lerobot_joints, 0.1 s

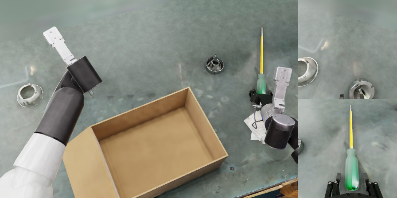R joints 23 63 -38 -102 91 17 -52, 535 -410 27, 75 -28 -60, -35 -94 0, 48. L joints -77 16 72 -46 -122 26 69, 677 222 69, 49 27 -83, 49 -87 1, 34. Camera 123 60 967, 44 -8 -90, -17 -99 0
{"right_j1.pos": 23.4, "right_j2.pos": 63.4, "right_j3.pos": -38.1, "right_j4.pos": -101.7, "right_j5.pos": 90.8, "right_j6.pos": 16.9, "right_j7.pos": -51.8, "right_grip.pos": 69, "left_j1.pos": -77.0, "left_j2.pos": 15.7, "left_j3.pos": 71.9, "left_j4.pos": -45.6, "left_j5.pos": -122.2, "left_j6.pos": 26.5, "left_j7.pos": 69.1, "left_grip.pos": 49}

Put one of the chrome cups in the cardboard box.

{"right_j1.pos": 23.4, "right_j2.pos": 63.4, "right_j3.pos": -38.1, "right_j4.pos": -101.7, "right_j5.pos": 90.8, "right_j6.pos": 16.9, "right_j7.pos": -51.8, "right_grip.pos": 70, "left_j1.pos": -76.4, "left_j2.pos": 12.7, "left_j3.pos": 73.4, "left_j4.pos": -38.7, "left_j5.pos": -120.3, "left_j6.pos": 27.1, "left_j7.pos": 64.2, "left_grip.pos": 48}
